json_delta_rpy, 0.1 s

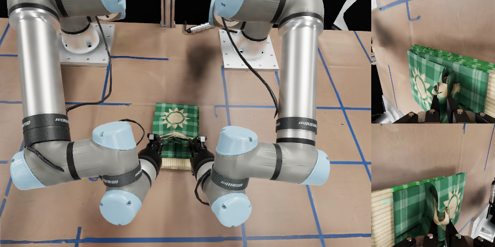R 525 -16 99, -74 23 -63, -65 -4 76, 12. L 528 85 96, -76 -18 -63, 65 -8 -76, 12. Camera 860 6 810, -50 7 -86, 3 100 7

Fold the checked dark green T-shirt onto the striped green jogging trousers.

{"right": {"position": {"x": 2.4, "y": 0.0, "z": -5.0}, "grip": 0.00}, "left": {"position": {"x": 2.1, "y": 0.0, "z": -4.5}, "grip": 0.00}}
